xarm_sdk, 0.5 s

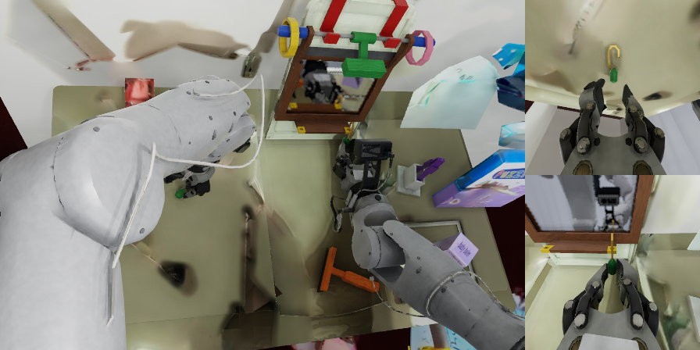R 543 -239 52, 97 4 -24, 4 -100 0, 14. L 453 113 49, -7 11 -99, -85 -53 0, 29. Camera 157 193 866, 35 -26 -90, -10 -97 24
right.set_servo_cartesian([542.9, -239.4, 51.7, -179.1, -76.0, 1.2])
right.set_gripper_position(98)
left.set_servo_cartesian([453.4, 113.4, 49.4, 179.8, 7.6, -58.1])
left.set_gripper_position(203)

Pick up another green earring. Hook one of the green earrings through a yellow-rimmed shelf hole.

right.set_servo_cartesian([541.4, -239.3, 47.1, -179.1, -76.0, 1.2])
right.set_gripper_position(0)
left.set_servo_cartesian([451.5, 116.2, 25.4, 179.8, 7.6, -58.1])
left.set_gripper_position(206)
